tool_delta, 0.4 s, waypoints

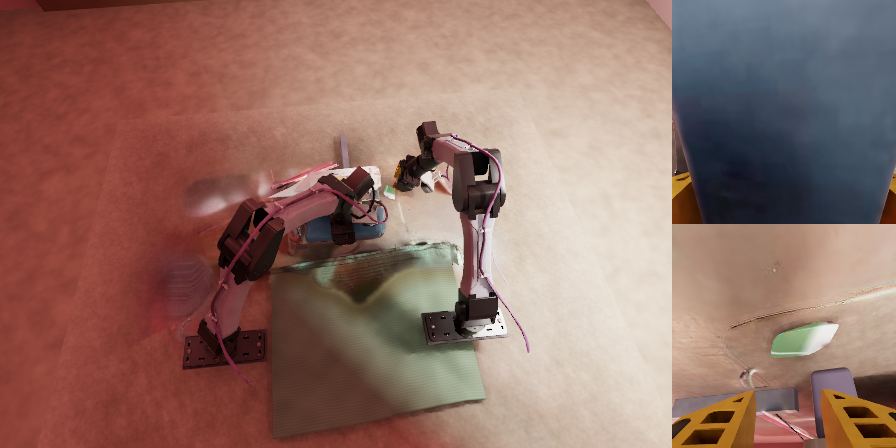R 187 979 663, -48 87 10, -19 1 -98, 33. L 9 920 476, 8 98 19, 8 18 -98, 81. Camera 948, -1 89 46, 100 2 0

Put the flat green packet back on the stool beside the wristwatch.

R502501504499500501499 L499500502500499498479
